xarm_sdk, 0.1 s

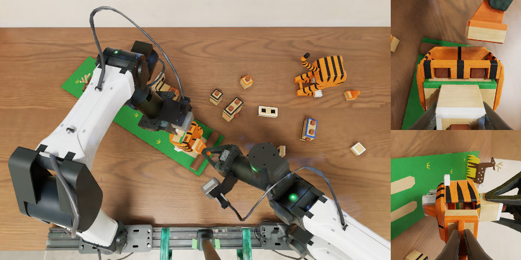R 212 0 176, 46 76 -45, 19 41 89, 5. L 283 80 179, -22 -51 -83, -92 39 1, 31. Camera 65 33 784, 33 -1 -95, -1 -100 0
right.set_servo_cartesian([212.3, 0.5, 176.1, 116.7, 2.6, 150.1])
right.set_gripper_position(49)
left.set_servo_cartesian([282.7, 79.9, 178.8, 179.6, -33.5, -112.8])
left.set_gripper_position(287)

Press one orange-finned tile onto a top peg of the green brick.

right.set_servo_cartesian([215.4, 1.5, 183.0, 116.0, 3.3, 149.7])
right.set_gripper_position(0)
left.set_servo_cartesian([278.2, 79.1, 167.6, 177.3, -33.9, -111.6])
left.set_gripper_position(0)
